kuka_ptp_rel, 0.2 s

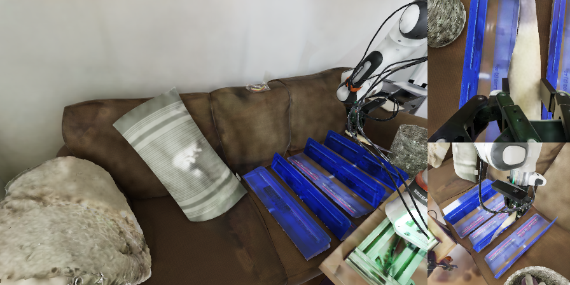R joints -27 41 -12 -110 -21 135 -19, 380 -409 305, -42 -17 -89, -1 98 -19, 40. Camera 2 738 883, 68 -44 -59, -51 -86 5

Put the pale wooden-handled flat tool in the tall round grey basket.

PTP_REL {A1 -1.12, A2 -1.36, A3 -1.21, A4 -0.39, A5 -1.00, A6 0.52, A7 -1.44}
GRIP(0.0)
